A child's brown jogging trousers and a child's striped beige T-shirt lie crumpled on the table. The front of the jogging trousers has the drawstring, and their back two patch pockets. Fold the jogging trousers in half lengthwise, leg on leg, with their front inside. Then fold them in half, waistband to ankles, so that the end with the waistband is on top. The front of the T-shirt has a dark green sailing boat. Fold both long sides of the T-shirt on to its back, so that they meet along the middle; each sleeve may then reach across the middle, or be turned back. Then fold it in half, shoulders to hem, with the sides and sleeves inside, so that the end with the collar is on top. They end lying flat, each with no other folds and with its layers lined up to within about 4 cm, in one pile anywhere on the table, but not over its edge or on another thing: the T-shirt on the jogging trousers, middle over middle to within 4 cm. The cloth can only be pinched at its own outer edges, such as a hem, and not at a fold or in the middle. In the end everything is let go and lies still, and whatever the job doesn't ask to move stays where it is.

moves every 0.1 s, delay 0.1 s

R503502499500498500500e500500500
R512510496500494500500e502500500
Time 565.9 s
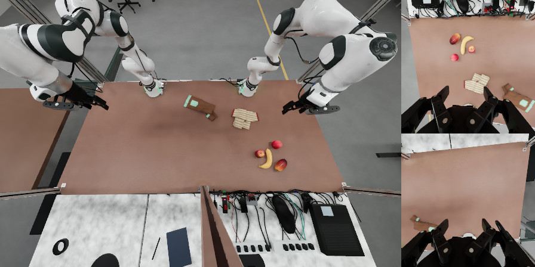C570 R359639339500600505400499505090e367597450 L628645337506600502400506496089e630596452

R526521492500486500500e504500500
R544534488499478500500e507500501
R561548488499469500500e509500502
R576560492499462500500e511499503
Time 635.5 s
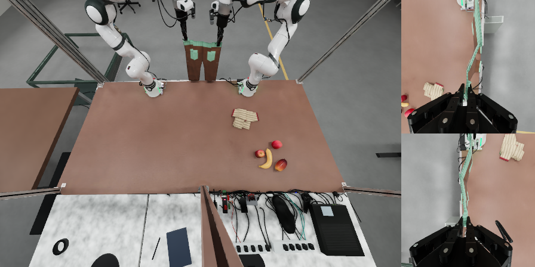C570 R470643498507600501503501400011e349598487 L533651495495600496496504600012e650608516

R506490507 L499484526505502502490
R506489506 L499484525505502502490
R506489506 L499484524505502502490
R507489505 L500484524505502502490
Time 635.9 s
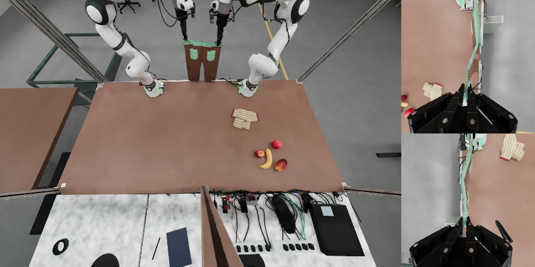C570 R470644500507600501503500400011e349598487 L532652497495600495496504600012e650609516

R507489504 L500483522505502502490
R507489503 L500483521505502502490
R507489502 L500483519505502503490
R507489501 L500483519506502503490
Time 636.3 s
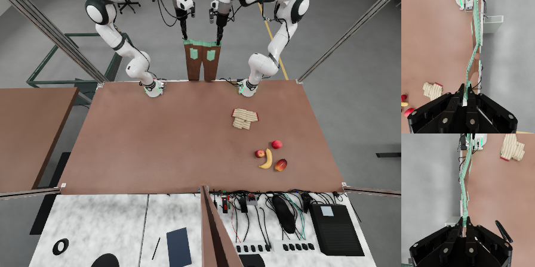C570 R469644501507600500503500400011e349598487 L532652498495600495496505600012e650609517

R506491500 L500483518506502502490
R505495499 L500483518505502502490
R504498499 L501484514504502502490
R503501498 L501488509503501502490
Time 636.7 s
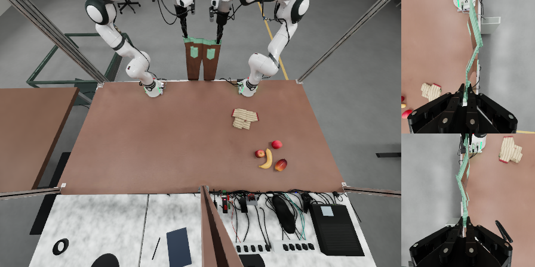C570 R471641502509600501502500400011e349598487 L532650501494600498497502600012e651609517

R502502498 L501494504
R501501497
R500500497 L501502499
R499499497 L500503499
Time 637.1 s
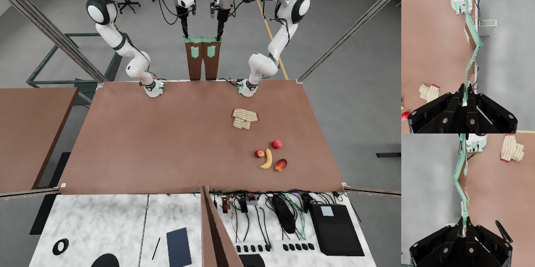C570 R471641502507600501502501400011e351597487 L532647503493600500498500600012e651609516

R499499498 L500503499
L500503499
L500503499
L500503499
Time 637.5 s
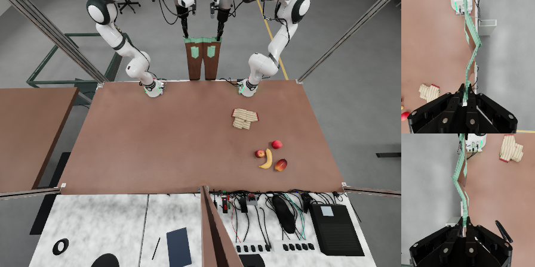C570 R472641501507600501502500400011e351597487 L532647503493600500498500600012e651609516

L500502499
L500502499
hold
hold
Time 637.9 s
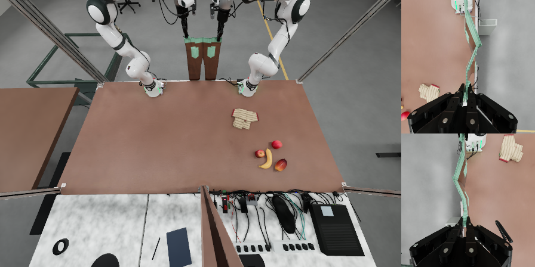C570 R472641501507600500502500400011e351597487 L532647503493600500498500600012e651609516

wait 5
R498502496 L499501496
R498503491 L499503492
R499507480 L499507480
R498512470 L499510469501500500490
R498516460501499500490 L500513459
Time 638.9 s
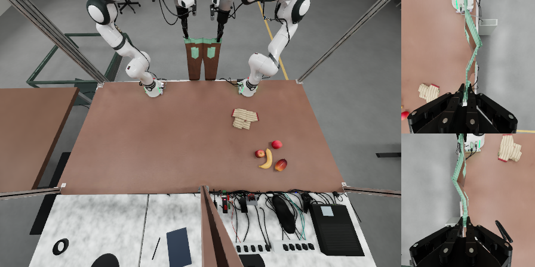C570 R472641499507600500501500400011e352597487 L532649501493600501497499600012e651609516

R498519455 L501516452
R499522454503498499490 L501519450500502500490
R499525456503497498490 L501521449500502499490
R499528458504497498490 L501524450500502499490
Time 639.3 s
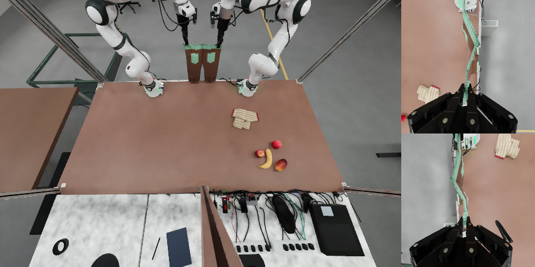C570 R472646486505600502500501400011e351597486 L532653490492600505496495600012e651608515

R499530460504498497490 L501526451500502499490
R498532462504498497490 L500528452501503498490
R498532463505498498490 L500529453501503498490
R497533465505498498490 L500530455502503498490
